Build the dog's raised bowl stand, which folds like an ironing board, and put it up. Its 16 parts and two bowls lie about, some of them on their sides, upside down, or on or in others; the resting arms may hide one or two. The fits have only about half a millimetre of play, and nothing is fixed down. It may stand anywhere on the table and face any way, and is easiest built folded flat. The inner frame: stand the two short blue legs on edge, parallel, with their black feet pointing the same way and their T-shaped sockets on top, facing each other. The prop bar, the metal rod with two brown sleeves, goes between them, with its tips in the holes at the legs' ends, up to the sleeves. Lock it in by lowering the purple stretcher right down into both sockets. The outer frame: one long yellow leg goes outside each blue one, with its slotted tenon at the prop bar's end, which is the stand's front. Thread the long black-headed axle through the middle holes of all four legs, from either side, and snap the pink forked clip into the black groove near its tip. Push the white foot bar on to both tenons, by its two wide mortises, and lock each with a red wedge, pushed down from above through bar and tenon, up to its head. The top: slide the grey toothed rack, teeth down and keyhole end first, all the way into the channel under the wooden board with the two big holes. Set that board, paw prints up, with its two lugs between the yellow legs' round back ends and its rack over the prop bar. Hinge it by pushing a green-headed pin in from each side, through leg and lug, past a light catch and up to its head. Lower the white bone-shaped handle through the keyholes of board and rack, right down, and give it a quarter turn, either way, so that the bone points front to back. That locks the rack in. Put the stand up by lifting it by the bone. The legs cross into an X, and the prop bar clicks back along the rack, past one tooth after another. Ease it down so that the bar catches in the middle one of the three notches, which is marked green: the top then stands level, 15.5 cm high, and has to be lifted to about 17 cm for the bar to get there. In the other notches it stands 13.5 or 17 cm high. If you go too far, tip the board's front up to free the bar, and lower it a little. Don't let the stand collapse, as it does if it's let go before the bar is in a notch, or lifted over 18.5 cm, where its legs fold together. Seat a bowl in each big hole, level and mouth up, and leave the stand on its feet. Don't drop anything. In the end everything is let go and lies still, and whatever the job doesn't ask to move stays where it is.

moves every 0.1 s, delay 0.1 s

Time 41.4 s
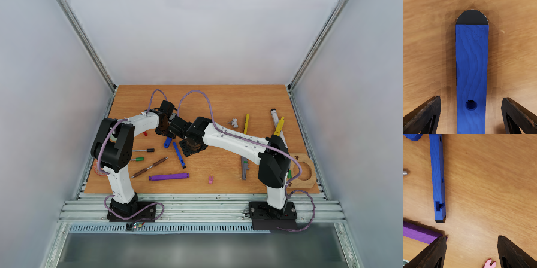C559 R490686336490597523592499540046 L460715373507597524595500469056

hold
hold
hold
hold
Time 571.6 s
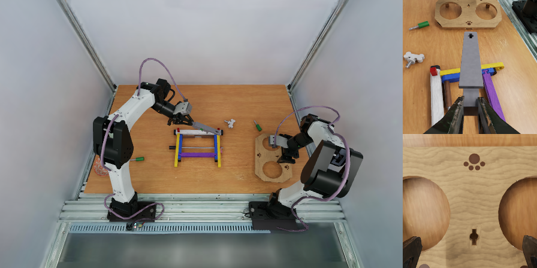C559 R592700336472596505518500598088 L492669360580555478477496403013

R499498500
R499500499
hold
hold
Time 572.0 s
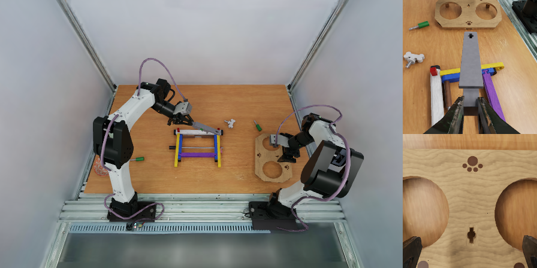C559 R592699336471596505516500599088 L492669360580555478477496403013

hold
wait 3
R496512501501501499500
R492521502
R491524502
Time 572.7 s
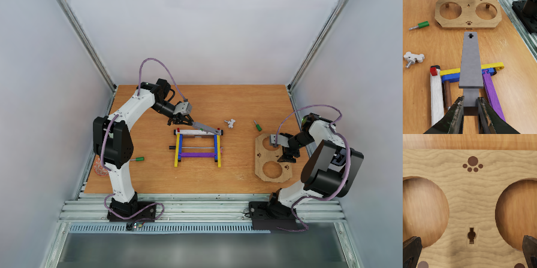C559 R592700337471596505516500599088 L492669360580555478477496403013

R490527501
R490525503
R491524502500502500500
R492520502
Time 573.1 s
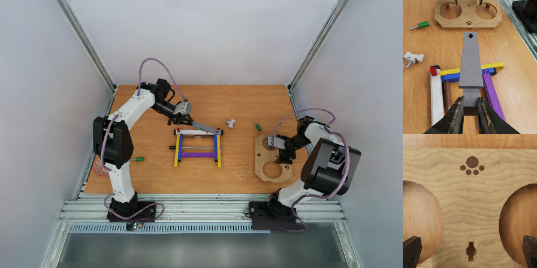C559 R590706337471596505516499599088 L492669360580555478477496403013

R493517501
R492516500
R491516499
R491517498
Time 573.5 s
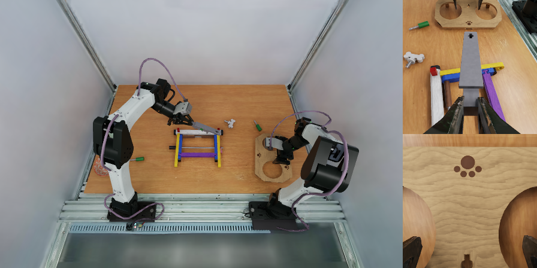C559 R590709338472596506517499598088 L492669360580555478477496403013

R491516498
R492514498
R493510498
R493508498
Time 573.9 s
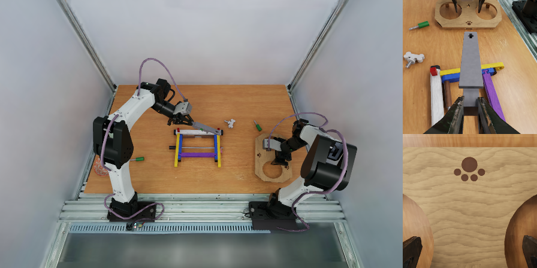C559 R589712338472596506517499598088 L492669360580555478477496403014

R493507497
R493507496
R493507496
R494506496
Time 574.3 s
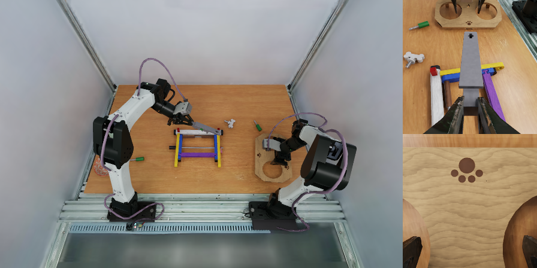C559 R588713338472596506518499598088 L492669360580555478477496403013

R497503499
hold
hold
hold
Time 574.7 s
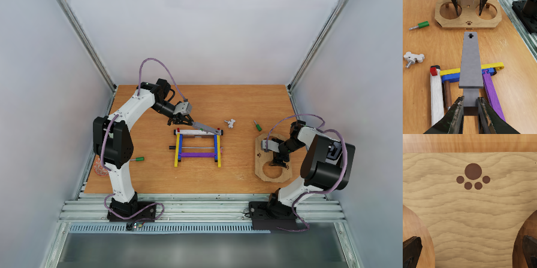C559 R587714337471596505518500598088 L492669360580555478477496403013

hold
hold
R500500499500500500460
R500500499500500500460
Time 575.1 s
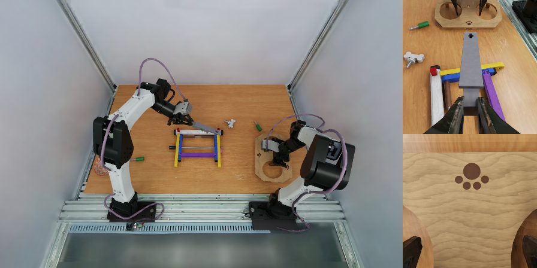C559 R587714337471596506518500598081 L492669360580555478477496403014

R500500499500500500460
R500500499500500500460
R500500499500500500460
R500500499500500500460
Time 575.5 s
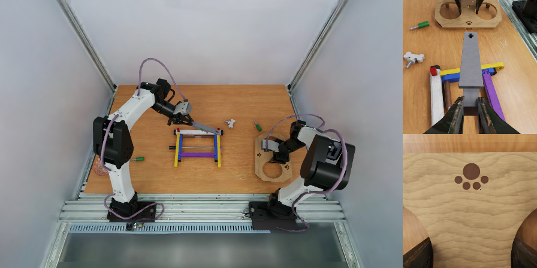C559 R587714337471596506519500598062 L492669360580555478477496403013

R500490499 L514504497
R500480499 L528508493
R500480500 L526508494
R493469502501500502490 L530508494
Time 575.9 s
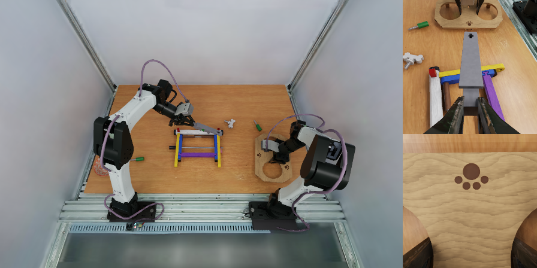C559 R587713337471596504519501598062 L497671357580555477476495403013

R486460506503500503490 L528508499
R475455511505501510490 L524508501
R465456512506502517490 L522508501
R458460510505504523490 L516504502
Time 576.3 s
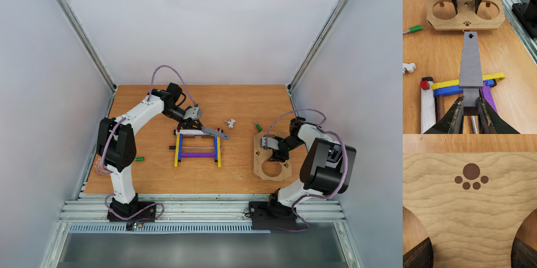C559 R583707338467594505518501598062 L504673356580555477476495403014

R454464509504504526490 L509502504
R466469509504503519490 L504500505
R468469511505503519490 L502500504
R471469511506503517490 L502501503
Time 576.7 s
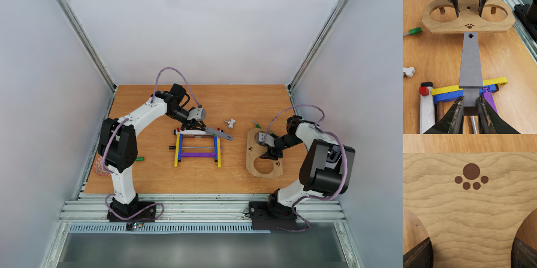C559 R572702339450586507520504598062 L506674356580555477476495403014

R470469512506503518490 L501501502
R477472511506502514490
R480474510506503512490
R482476510506502511490
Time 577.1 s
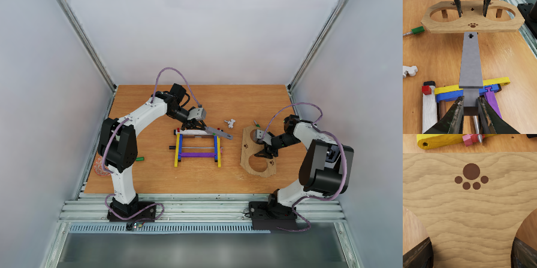C559 R565698340439579509522506597062 L507674357580556479477496403014

R483476510507502510490
R484478510507502510490
R486479509507502509490
R486480508506502509490
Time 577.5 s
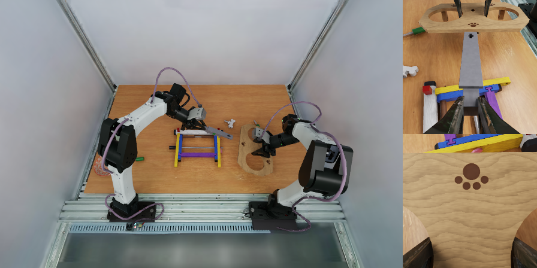C559 R561695342433574511523507597062 L507674357580556479477496403013

R486481507506501509490
R486482506506501509490
R489484505506501507490
R492485504505501506490
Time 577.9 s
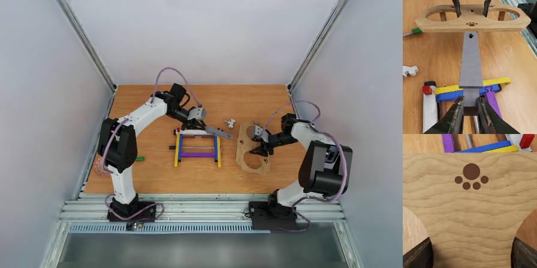C559 R558694342430570512524507597062 L507674357580556479477496403013

R494485504505501505490
R495485504505500504490
R496486504505500504490
R496486504505500504490
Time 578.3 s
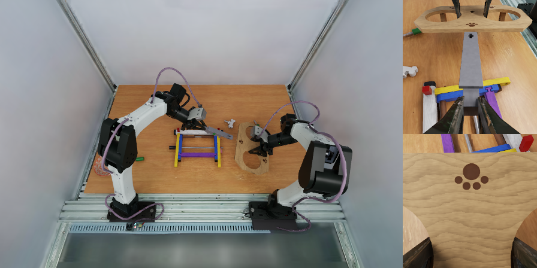C559 R557693343429570512524507597061 L507674356580556479477496403013

R497487503505500503490
R498490503504500502490
R499494502
R500498502
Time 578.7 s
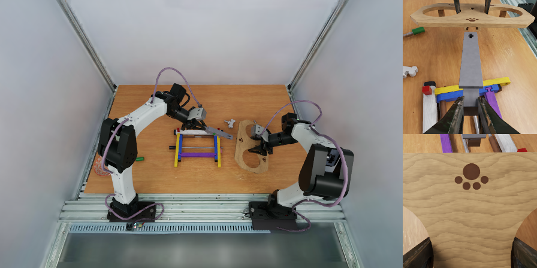C559 R556690343427567515524504597061 L507674356580556479477496403014

hold
R501501502
R501501502
R501501502
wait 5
L503500499500501500490
L506501499
L508502498501502499490
L509502499
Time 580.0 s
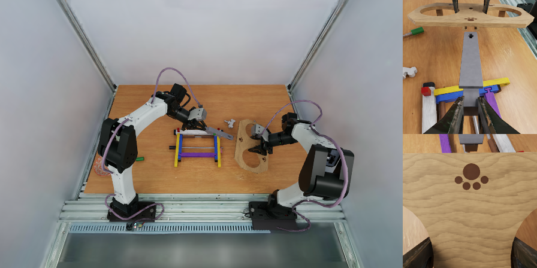C559 R556690343427567516524503597061 L508674355580556478476496403013

L506502501
L504502503
L502502504
L502502504
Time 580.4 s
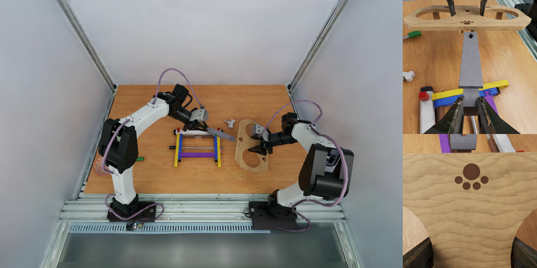C559 R556690344427567516524504597061 L509674355580555477475497403013

L502502504
L501503504
L501503504
L501503503
L501503502
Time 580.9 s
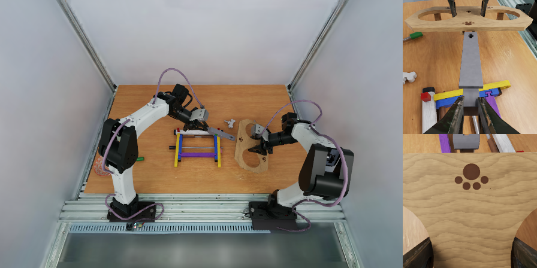C559 R556690344427567516524504597061 L509673355581555478475498403013

L500503501
L500503501
L500503501
L500503501
L500503501
L500503501
L500502500
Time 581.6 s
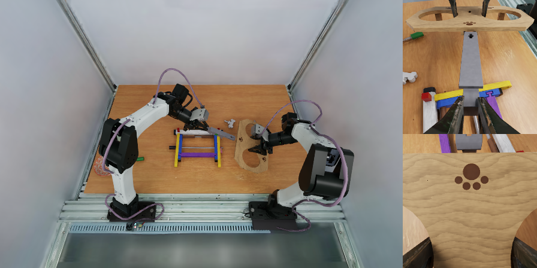C559 R556690344427567516524504597061 L509674356581555478475498403013

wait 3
L501499500
L503500500
L503500500
L502500501
L502500501
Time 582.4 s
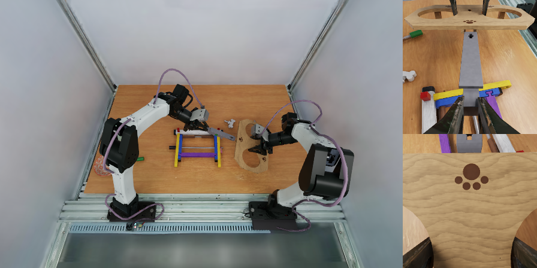C559 R556690344427567516524504597061 L509674356580555478476497403013

L502499501
L502499501
L502499501
L502499501
L502498501
L502498500
L501498501
L501498501
L500498501
